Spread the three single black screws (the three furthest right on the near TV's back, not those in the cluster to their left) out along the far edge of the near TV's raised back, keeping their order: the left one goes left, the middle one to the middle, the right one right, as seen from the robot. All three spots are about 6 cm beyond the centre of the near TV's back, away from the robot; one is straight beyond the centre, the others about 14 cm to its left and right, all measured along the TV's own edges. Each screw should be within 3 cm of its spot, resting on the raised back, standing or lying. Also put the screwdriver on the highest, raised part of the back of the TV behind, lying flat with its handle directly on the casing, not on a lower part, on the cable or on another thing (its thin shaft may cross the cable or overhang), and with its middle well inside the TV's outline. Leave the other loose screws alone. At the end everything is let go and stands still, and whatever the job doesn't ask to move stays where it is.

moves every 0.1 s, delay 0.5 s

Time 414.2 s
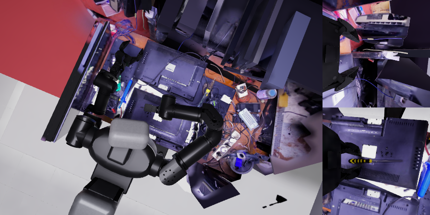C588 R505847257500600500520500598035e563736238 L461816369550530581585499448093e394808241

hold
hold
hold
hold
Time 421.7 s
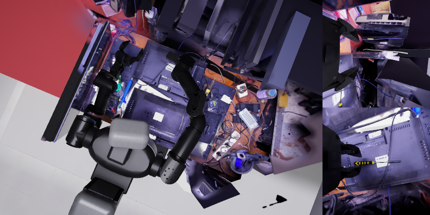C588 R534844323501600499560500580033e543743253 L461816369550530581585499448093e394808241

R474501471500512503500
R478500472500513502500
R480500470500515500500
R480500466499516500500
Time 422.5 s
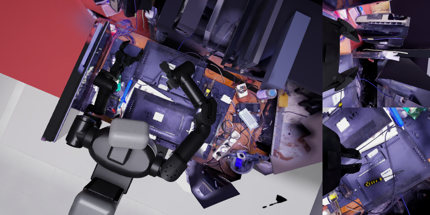C588 R518839300500600501583499556014e552749245 L461816369550530581585499448093e394808241

R482502465499512500500
R480503466499511500500
R480503465499511500500
R479502465499512500500
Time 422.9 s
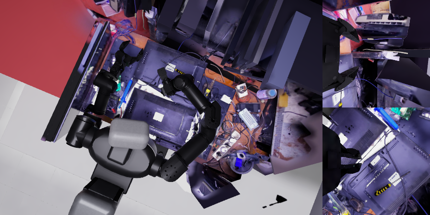C588 R509839288499600501594500535014e559750239 L461816369550530581585499448093e394808241

R480502465498512501500
R481502466499511501500e506502491
R483501470499509500500e504498496
R487500475499507500500
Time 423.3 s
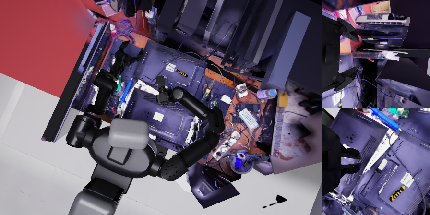C588 R501839276500600501599499517014e565752232 L461816369550530581585499448093e394808241

R490501481499506500500
R492502484499505500500e500496502
R493501487500504500500e500491505
R495500490500502499500
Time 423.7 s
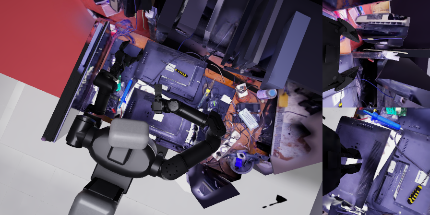C588 R493840263500600501600500498014e567756226 L461816369550530581585499448093e394808241

R495500491500501499500
R496500493500502500500
R496501492e499489507
R497501493499502499500e498486510
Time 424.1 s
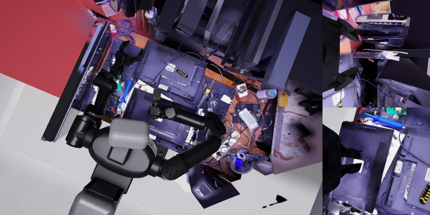C588 R489840256499600500599501488014e568756226 L461816369550530581585499448093e394808241

R499500494500501498500
R498500494500501500500
R499501496
Re499493505
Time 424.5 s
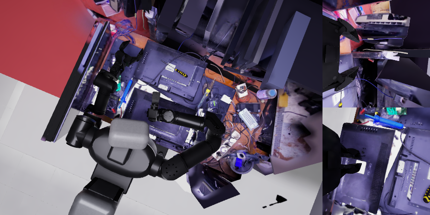C588 R487840253499600500599501485014e568755226 L461816369550530581585499448093e394808241

Re498492506
hold
hold
hold
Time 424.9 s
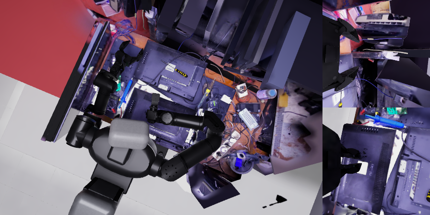C588 R486840252500600501599500483014e567752228 L461816369550530581585499448093e394808241

hold
hold
hold
hold
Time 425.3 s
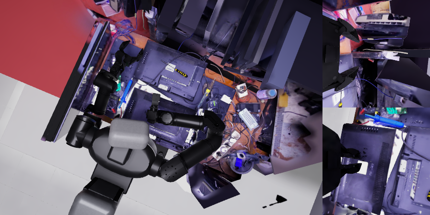C588 R487840252500600501598500482014e567751229 L461816369550530581585499448093e394808241

R500506501
R500512501
R500513500
R500511499e496496507
R500509500e496493509
R503507502
R502506501
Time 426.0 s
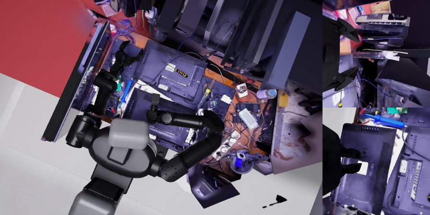C588 R486841251500600500599500483014e567751230 L461816369550530581585499448093e394808241

R500506501
R500507501
R500507501e497497505
R501504501500500499486e497496505
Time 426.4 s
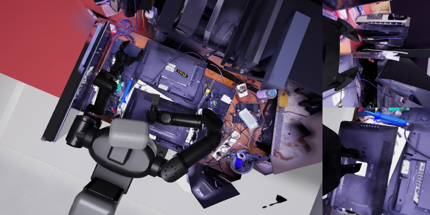C588 R486845251499600500599501483014e566750232 L461816369550530581585499448093e394808241

R501502501500500499486
R502502500500500499492
R502502500
R502502500
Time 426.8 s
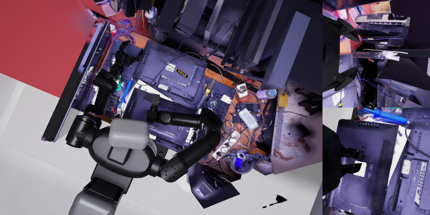C588 R486848251500600500599500483014e565751232 L461816369550530581585499448093e394808241

R502502500
R502501500
R502501500
R502502500
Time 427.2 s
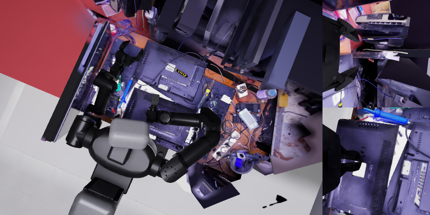C588 R486848251500600500599500483003e564750234 L461816369550530581585499448093e394808241

R502502500
R502501500
R502501500
R502502500
R502502500
R502501500
R502501500
R502502500
R502502500
R502501500
R502493501
R501486502
R489484514500495501497
R479487524500491501497
R478490528502492500497
R477494527502492500497
R476497527501490500497
R477498528501491501497
R487498517501496501497
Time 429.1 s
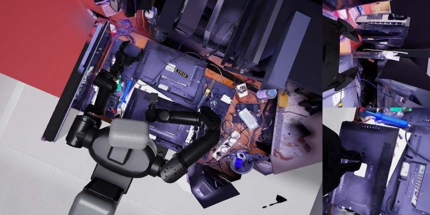C588 R484844253500600499599499488003e562747236 L461816369550530581585499448093e394808241

R490503513500497500497
R488506512500495500497
R488506513500496500497
R491505511500497500497
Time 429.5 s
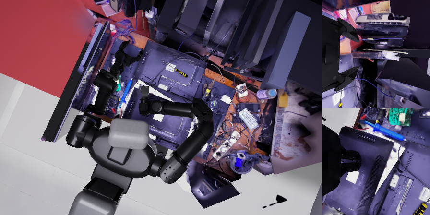C588 R474842263501600500600500502003e553745246 L461816369550530581585499448093e394808241

R492504509500497501497
R493504506e495510501
R495503506501498500497e496512499
R495502504
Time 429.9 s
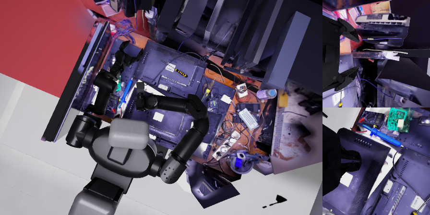C588 R470844269501600500600499508003e547745250 L461816369550530581585499448093e394808241

R496502503
R498504501
R498506500
R499505500
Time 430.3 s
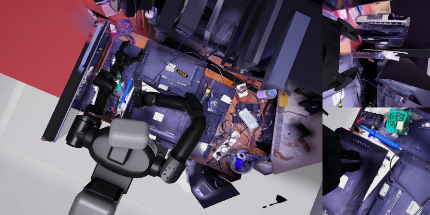C588 R467846272501600500599500512003e543747252 L461816369550530581585499448093e394808241

R499502501e501508497
Re501507497
hold
hold
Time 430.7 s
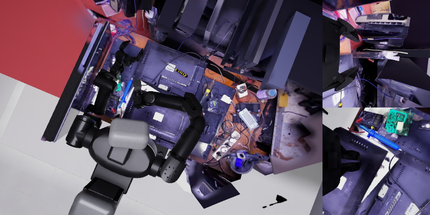C588 R466847272500600500599500513003e542749252 L461816369550530581585499448093e394808241

hold
hold
hold
R500500500500500500514
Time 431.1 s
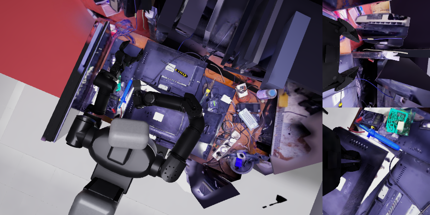C588 R466848272500600500599500513003e542751251 L461816369550530581585499448093e394808241

R500500500500500500510
R500500500500500500508
hold
hold
hold
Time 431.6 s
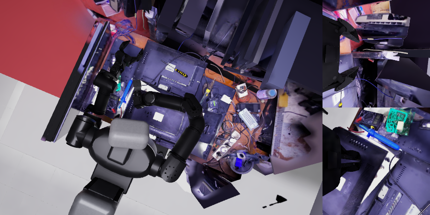C588 R466848273500600500599500513004e542751251 L461816369550530581585499448093e394808241

hold
R502490498
R504479495500499500500
R512479487500496500500
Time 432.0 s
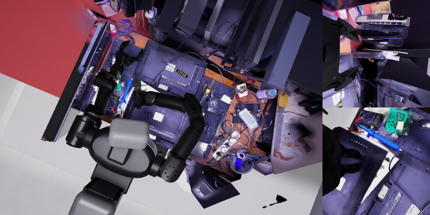C588 R466848273500600500599500513012e543751251 L461816369550530581585499448093e394808241

R519486478500493500500
R524491473500492500500
R515495483500495500500
R514498483500495500500
R519499477500493500500
R524500471500493500500
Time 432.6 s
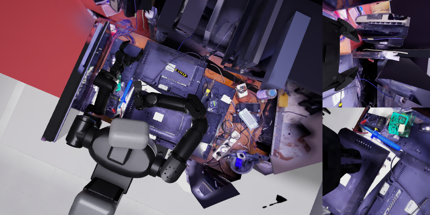C588 R469842269500600500599500517013e547748249 L461816369550530581585499448093e394808241

R515499482500496500500
R514499482499495500500
R516499481500494500500
R517500479500495500500
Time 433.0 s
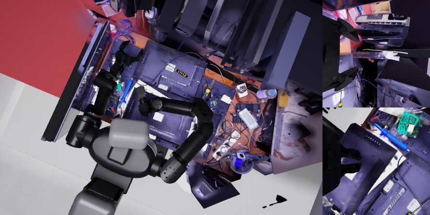C588 R477840260500600500597500525013e554746244 L461816369550530581585499448093e394808241

R513500482500496500500
R511500487500496500500
R508499489500497500500
R507499492500498500500
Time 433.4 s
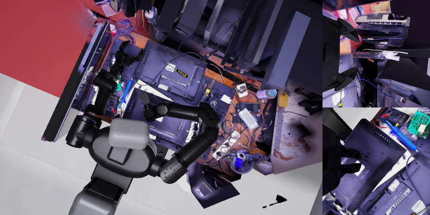C588 R484840252500600500594500533013e561744239 L461816369550530581585499448093e394808241

R506500492
R505500494500498500500
R504500494e502495499
R504499495
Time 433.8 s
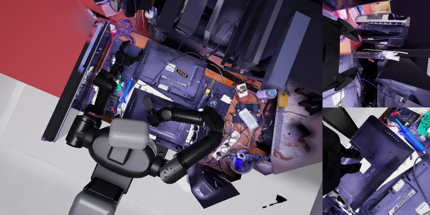C588 R489840246500600500592500538013e566744234 L461816369550530581585499448093e394808241

R505499495500498499500
R504500496
R502500498
hold
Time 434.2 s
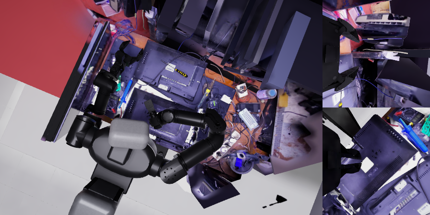C588 R491840243500600500591500541013e567743231 L461816369550530581585499448093e394808241

hold
hold
R500506500
R500512500
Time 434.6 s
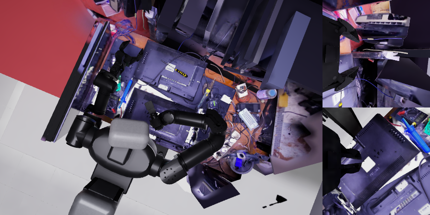C588 R493840241500600500591500542013e568742231 L461816369550530581585499448093e394808241

R499513499
R499511499
R499509500
R499508500
R498506500
R499506500
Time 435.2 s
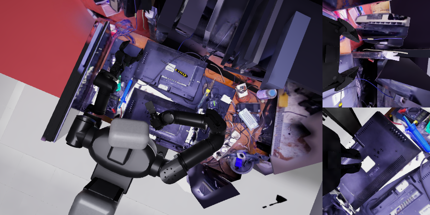C588 R493843242500600500591499543013e568743231 L461816369550530581585499448093e394808241

R499506500
R499506499
R499504499500500500487
R499502500500500500487
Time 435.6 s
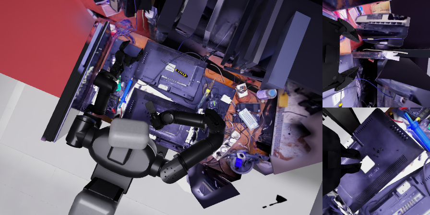C588 R493846242500600500591499542013e567745231 L461816369550530581585499448093e394808241

R500502500500500500493
hold
hold
hold
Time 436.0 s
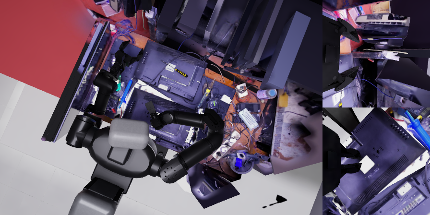C588 R493848242500600500591500542010e567746231 L461816369550530581585499448093e394808241

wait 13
R501493502500501500497
R502484504500502500497
R505483516500510500497
R508486527501517500497
R511493533501520500497
R509498529501518500497
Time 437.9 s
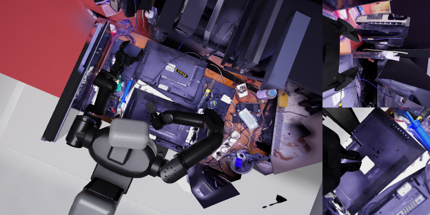C588 R493848241500600500591500542003e567746231 L461816369550530581585499448093e394808241

R506500519500511500497
R504504513500508500497
R504507513500508500497e500509498
R503507511500508500497
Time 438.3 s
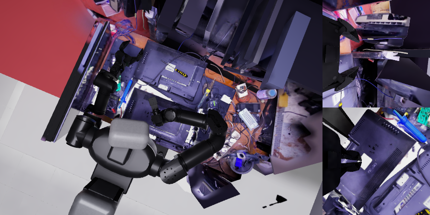C588 R495842248500600500596500527003e569743229 L461816369550530581585499448093e394808241

R503506509500507500497
R502504507500505500497
R502503507500504500497
R500502505
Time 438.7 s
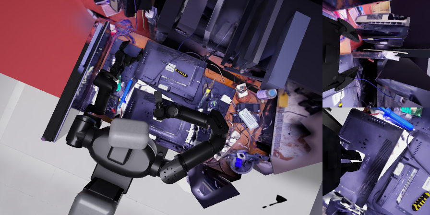C588 R498843256500600500599500511003e570743228 L461816369550530581585499448093e394808241

R499504502
R498505500
R499506500
R499506500
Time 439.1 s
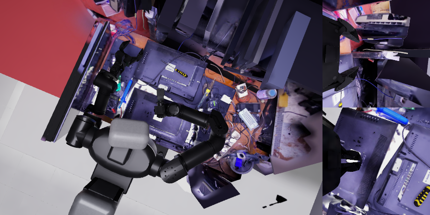C588 R499845259501600500600499502003e570745228 L461816369550530581585499448093e394808241

R499504500
R499502500
hold
hold
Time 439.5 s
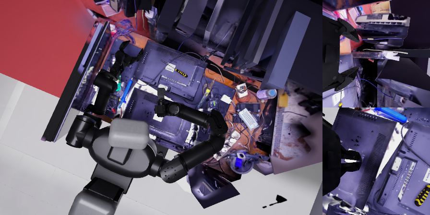C588 R499847260500600501600500501003e569746228 L461816369550530581585499448093e394808241

hold
R500500500500501500514
R500500500500501500510
R500500500499500500508
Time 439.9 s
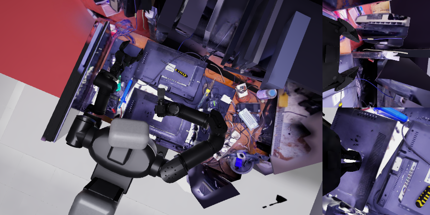C588 R499848260500600500600500501003e569747228 L461816369550530581585499448093e394808241

hold
hold
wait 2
R499490498500502500500
R499481496500503500500
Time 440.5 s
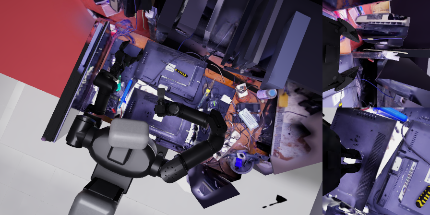C588 R499848260500600500600500500012e569747228 L461816369550530581585499448093e394808241

R501480490501509500500
R502485484501516500500
R500491476499518501500
R500494475499517501500
R500496476500517501500
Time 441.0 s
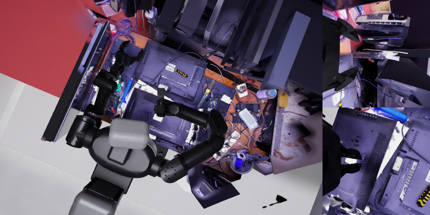C588 R499846259500600499600500499012e570746227 L461816369550530581585499448093e394808241

R500498478500515500500
R500500483499509500500e503500493
R500500487499508500500e502497496
R502499489500509500500
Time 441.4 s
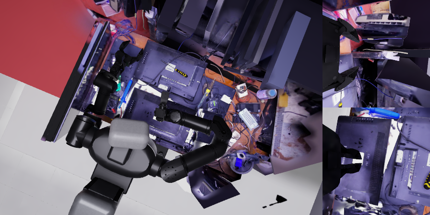C588 R499841253500600500597500477013e574747220 L461816369550530581585499448093e394808241

R501499488499507500500
R501500489499506500500
R501500493500505500500
R501500492499505500500e501495502
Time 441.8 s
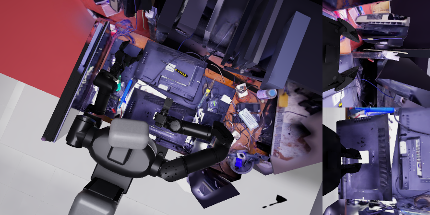C588 R499840246500600500591500459013e576749214 L461816369550530581585499448093e394808241

R501500492499505500500e500494504
R501499493500504499500
R500499495500503500500
R499500496
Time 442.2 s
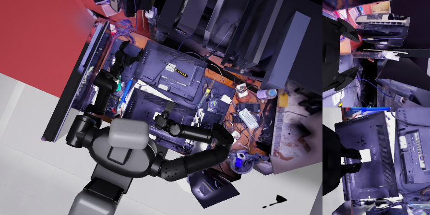C588 R499840242500600500586500450013e577750212 L461816369550530581585499448093e394808241

hold
hold
hold
hold
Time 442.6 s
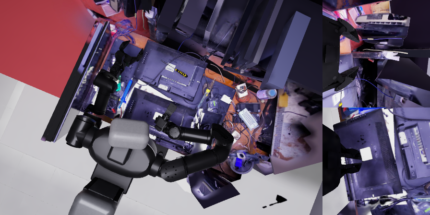C588 R500840240500600500583500444013e577749212 L461816369550530581585499448093e394808241

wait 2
R501506500
R501512500
R501514501
R500511501
R500509501
R500507501e497498509
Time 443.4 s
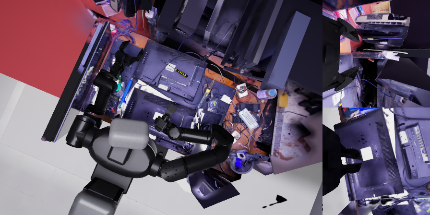C588 R500840239500600500582500443013e577749212 L461816369550530581585499448093e394808241

R499506500e497497510
R501505501
R501506501
R501506502
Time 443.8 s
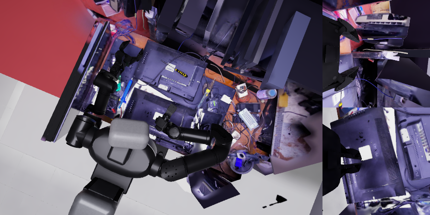C588 R500845239500600500582500443013e576751212 L461816369550530581585499448093e394808241

R500504501501500499487
R500502501501500499487
R501502499499500499493
R501502499
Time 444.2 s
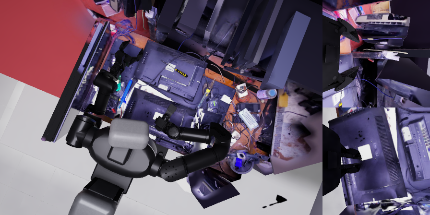C588 R500847239499600499582500443013e576751214 L461816369550530581585499448093e394808241

R501502499
R501502499
R501502499
R501502499
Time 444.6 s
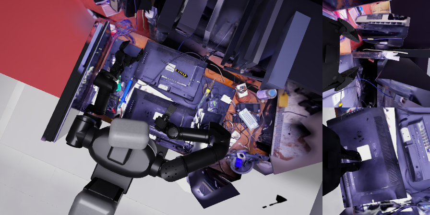C588 R499848240500600501582501443003e575751214 L461816369550530581585499448093e394808241

R501502499
R501502499
R501502499
R501502499
R501502499
R501502499
R501502499
R501502499
R501502499
R501502499
R501502499
R503493499
R505484499
R517484506
R529489511
R537492514
R538494515
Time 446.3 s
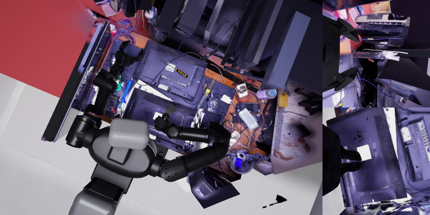C588 R500848239500600500582500443003e575750214 L461816369550530581585499448093e394808241

R538497514
R537499513
R524500509
R520503507
